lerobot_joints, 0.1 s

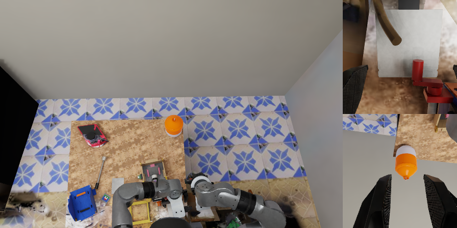R joints -126 -81 86 -35 -3 -26 72, 246 -93 284, 50 8 -86, -16 99 0, 29. L joints -79 22 -91 7 4 -2 -70, 172 -24 43, -26 -5 -97, -20 98 1, 81. Camera 73 13 1146, 44 -3 -90, -3 -100 2
{"right_j1.pos": -126.1, "right_j2.pos": -80.7, "right_j3.pos": 86.2, "right_j4.pos": -34.7, "right_j5.pos": -3.2, "right_j6.pos": -25.8, "right_j7.pos": 72.0, "right_grip.pos": 36, "left_j1.pos": -78.6, "left_j2.pos": 21.8, "left_j3.pos": -91.4, "left_j4.pos": 6.7, "left_j5.pos": 4.0, "left_j6.pos": -2.3, "left_j7.pos": -70.4, "left_grip.pos": 99}

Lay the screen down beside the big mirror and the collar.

{"right_j1.pos": -126.1, "right_j2.pos": -80.7, "right_j3.pos": 86.2, "right_j4.pos": -34.7, "right_j5.pos": -3.2, "right_j6.pos": -25.8, "right_j7.pos": 72.0, "right_grip.pos": 35, "left_j1.pos": -77.9, "left_j2.pos": 21.1, "left_j3.pos": -92.0, "left_j4.pos": 7.4, "left_j5.pos": 4.5, "left_j6.pos": -2.0, "left_j7.pos": -69.4, "left_grip.pos": 99}
